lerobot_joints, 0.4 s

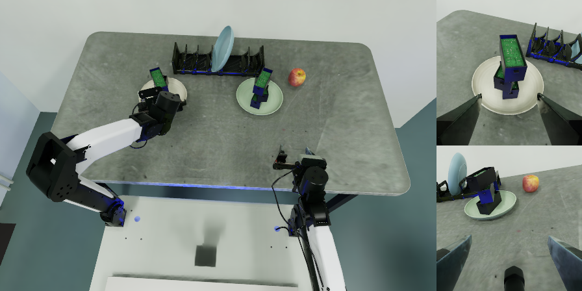R joints 7 0 0 -13 1 11, 236 -279 120, 96 9 -27, 4 -98 -19, 88. L joints -35 82 49 -8 -43 -35, 372 186 167, 83 23 -50, 31 -95 8, 65. Camera -187 -29 920, 47 1 -89, 5 -100 2
{"right_j1.pos": 7.3, "right_j2.pos": 0.5, "right_j3.pos": 0.4, "right_j4.pos": -13.4, "right_j5.pos": 1.3, "right_j6.pos": 11.3, "right_grip.pos": 100, "left_j1.pos": -35.2, "left_j2.pos": 81.5, "left_j3.pos": 49.5, "left_j4.pos": -8.1, "left_j5.pos": -42.7, "left_j6.pos": -34.9, "left_grip.pos": 74}

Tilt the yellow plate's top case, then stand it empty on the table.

{"right_j1.pos": 7.3, "right_j2.pos": 0.5, "right_j3.pos": 0.4, "right_j4.pos": -13.4, "right_j5.pos": 1.3, "right_j6.pos": 11.3, "right_grip.pos": 100, "left_j1.pos": -35.4, "left_j2.pos": 89.3, "left_j3.pos": 57.4, "left_j4.pos": -13.0, "left_j5.pos": -46.5, "left_j6.pos": -37.9, "left_grip.pos": 73}
